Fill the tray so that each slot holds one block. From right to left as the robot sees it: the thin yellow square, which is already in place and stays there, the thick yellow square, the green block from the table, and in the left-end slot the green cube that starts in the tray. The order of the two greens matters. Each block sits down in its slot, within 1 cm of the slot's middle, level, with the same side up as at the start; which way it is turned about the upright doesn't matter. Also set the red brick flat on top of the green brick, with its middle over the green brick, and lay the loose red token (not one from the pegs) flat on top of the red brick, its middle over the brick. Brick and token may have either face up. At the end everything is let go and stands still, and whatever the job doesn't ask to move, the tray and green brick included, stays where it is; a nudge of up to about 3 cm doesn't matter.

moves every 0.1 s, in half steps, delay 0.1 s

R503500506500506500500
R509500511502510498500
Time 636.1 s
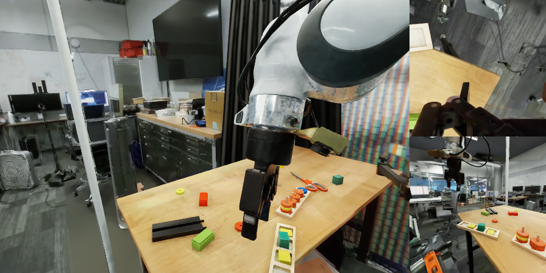C514 R522561323483596478453472416088e642474289

R529500539504538494500
R549500566509562491500
R572502596513588487500
R589502612515604483500
R600518619516614479500
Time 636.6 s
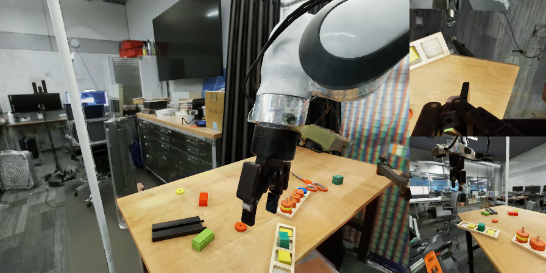C514 R527562333482597484429476434088e642476284

R606536619512620477500
R608570618508620475500
R604598619504622474500
R593610614502612476500
R583612605498602478500
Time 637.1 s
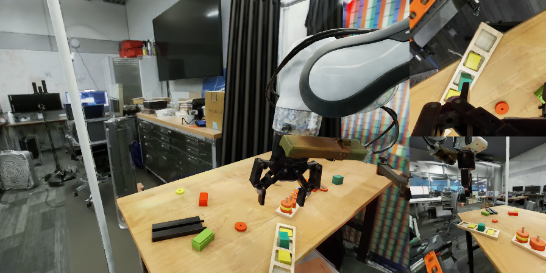C514 R545571355491600499400491500088e633478270

R558584577498574482500
R536558553497550488500
R513530531499528492500
R504510518501516494500
R499498514502508496500
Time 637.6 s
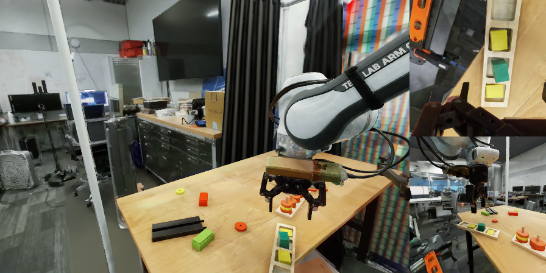C514 R555585365499600498407499538088e618472275

R499494514504506496500
R501494512504504496500
R501494512504504496500
R501496510
R501498508
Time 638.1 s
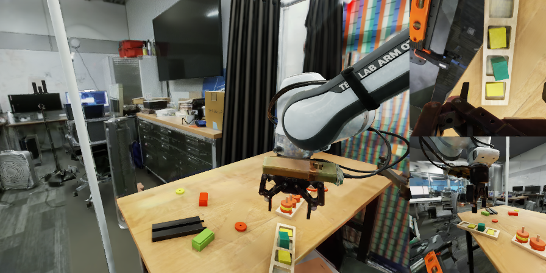C514 R555585366500600499408500540088e617471275

R502500504
hold
hold
hold
hold
R498504500500492500482
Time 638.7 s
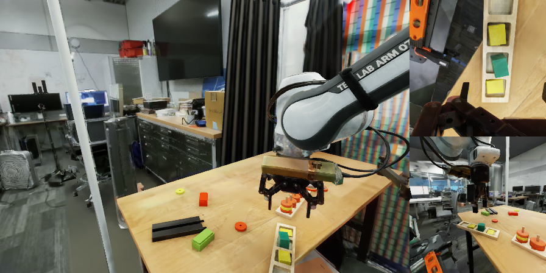C514 R555585367500600500409500541088e617471276

R496508500500486502482
R492526501500468502485
R488546501498452502495
R490570497498458502500
R495588494496468502500
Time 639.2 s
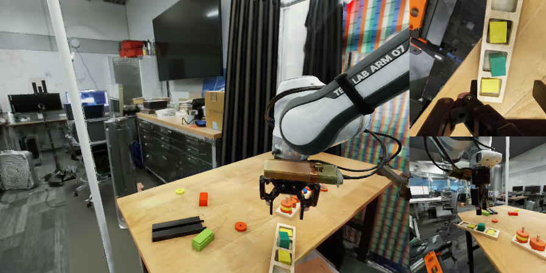C514 R554588369501600501404500529070e615470279

R499590490496480502500
R503584490496486502500
R503562490496490502500
R503542490498492500500
R501522490498494500500
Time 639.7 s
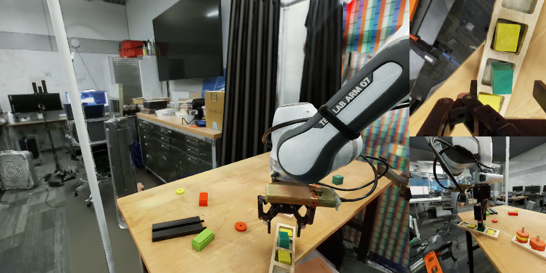C514 R553601369500600500402500521071e610466291

R503510492500494502500
R503504492
R503502492
R503502490
R503502490
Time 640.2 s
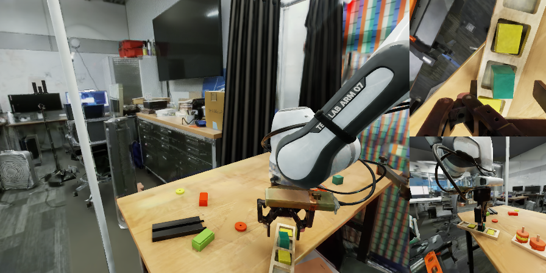C514 R553603369501600500402501521071e608466293

R505502490
R505500492
R504498496
R502496498
R500496500
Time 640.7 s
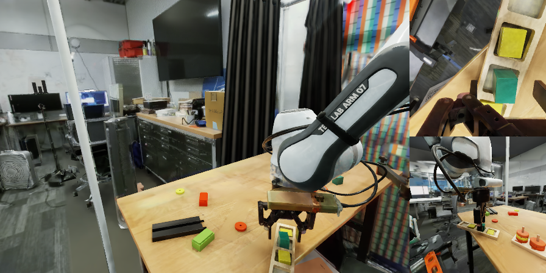C514 R554604368500600499402500518071e609466293

hold
hold
hold
hold
hold
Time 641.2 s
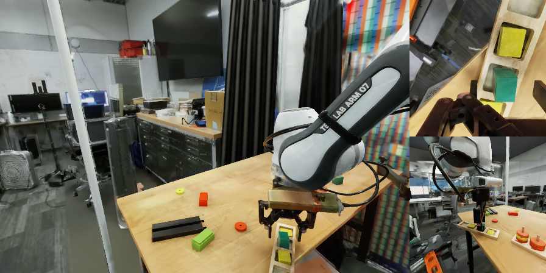C514 R554603368499600500402500518071e609466292

hold
R500500500500500498460
R500500500500500498460
R500502500500500498460
R500502500500500498460
R500502500500500498460
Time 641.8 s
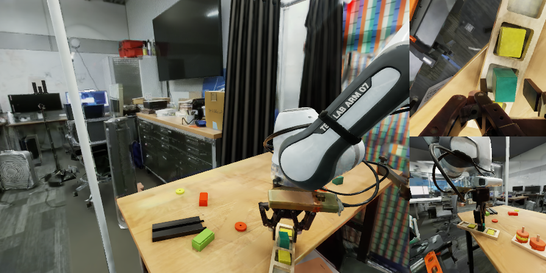C514 R554603368499600500402499518045e609466292

R500502500500500498460
R500502500500500498469
R500502500500500498477
R502488500500500498477
R502476498500500500477
R501450494498502500490
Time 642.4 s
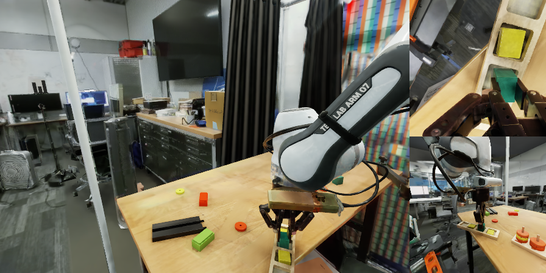C514 R553603368500600500402500518024e610466291

R497424488498504500490
R478430454500516500490
R459444418500528500490
R446472383500536500490
R441494365500540500490
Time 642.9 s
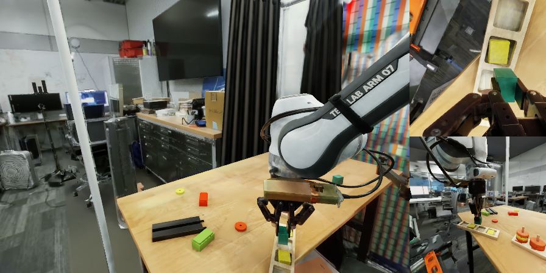C514 R550595361500600499403500525024e615468283

R463518392500534500490
R480532426500526500490
R495530463500516502490
R497526488500512504490e486498501
R494516496500508504490e486498501
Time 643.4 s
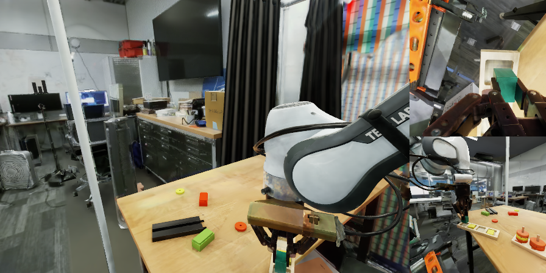C514 R544598345502600500408501539024e619471277

R494508499500506504490
R494504503
R494502505
R494502505
R494502503
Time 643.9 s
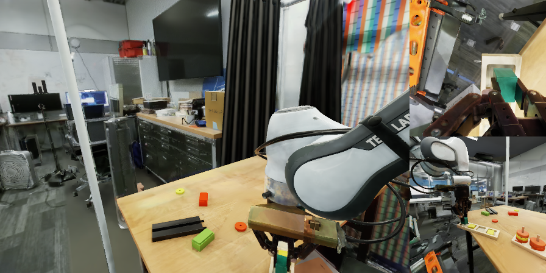C514 R543600344501600500408501540024e618471277

R496502504
hold
hold
hold
hold
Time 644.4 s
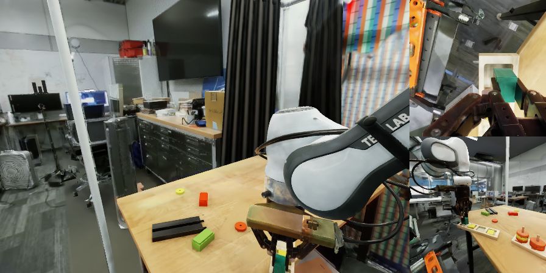C514 R543600345500600500409500542024e617471277

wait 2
R502504496496500498490
R505510492494500496490
R507514489492500495490
R507518487492500495490
R505514490494500496490
R501512494
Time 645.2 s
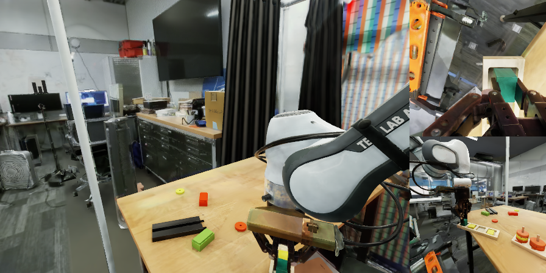C514 R544602344501600498409502542024e616470279

R498506498498498498531
R498502498498500500531
R501492508498496500539
R507482517500494500531
R518480546502484502522e499504488
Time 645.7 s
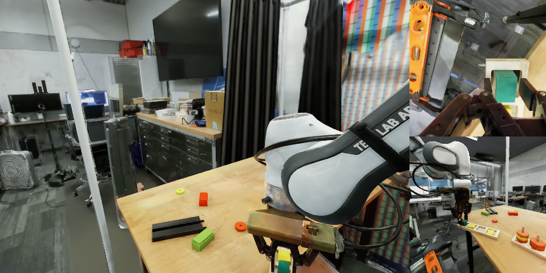C514 R544603343502600497409503542045e615469280

R532478573504474504513e495502494
R534492575506474504505
R530506567504478502500
R521518538502484500500
R515526517500490498500
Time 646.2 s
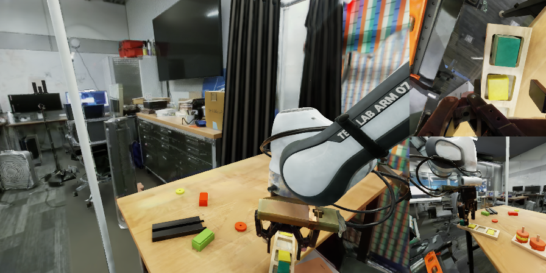C514 R548602354499600499405500532063e613469280

R509520507500492498500
R510512505500494498500
R510506505500494498500
R510502505500494498500
R510500505502494498500
